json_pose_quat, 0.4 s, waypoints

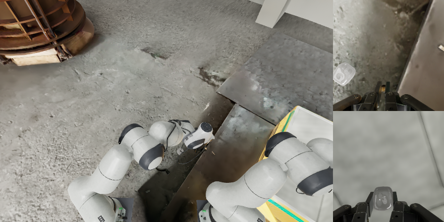R 161 -852 250, -4 0 -100, -83 -56 4, 34. L 407 -227 107, 0 1 -100, -28 -96 -1, 10. Camera -111 -2 1353, 57 0 -82, 2 -100 2
{"right": {"position": [0.161, -0.852, 0.250], "rotation": [0.011, 0.883, -0.470, -0.019], "gripper": 0.034}, "left": {"position": [0.407, -0.227, 0.107], "rotation": [0.003, -0.990, 0.142, -0.001], "gripper": 0.010}}

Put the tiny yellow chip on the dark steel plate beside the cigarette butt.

{"right": {"position": [0.158, -0.853, 0.153], "rotation": [0.000, 0.884, -0.468, -0.002], "gripper": 0.000}, "left": {"position": [0.369, -0.313, 0.093], "rotation": [0.013, -0.992, 0.129, -0.009], "gripper": 0.001}}
